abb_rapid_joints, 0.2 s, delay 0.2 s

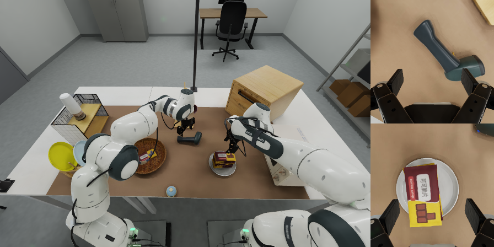R joints 5 -21 7 -140 22 120 -83, 410 -225 171, -3 30 -95, 100 -7 -5, 87. L joints -24 24 -14 -90 5 112 -82, 555 21 127, -4 2 -100, 71 -70 -4, 87. Camera -81 17 964, 65 1 -76, 1 -100 -1
T_ROB_R: MoveAbsJ [4.8,-20.6,6.7,-140.0,22.4,119.9,-83.4], vmax, fine, tool0;
T_ROB_R: g_MoveTo 87.1;
T_ROB_L: MoveAbsJ [-24.3,24.1,-14.0,-89.9,4.8,111.8,-82.3], vmax, fine, tool0;
T_ROB_L: g_MoveTo 87.4;

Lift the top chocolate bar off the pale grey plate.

T_ROB_R: MoveAbsJ [6.2,-22.1,5.7,-143.1,24.7,122.4,-89.5], vmax, fine, tool0;
T_ROB_L: MoveAbsJ [-26.8,28.1,-13.6,-84.9,6.9,111.8,-87.4], vmax, fine, tool0;
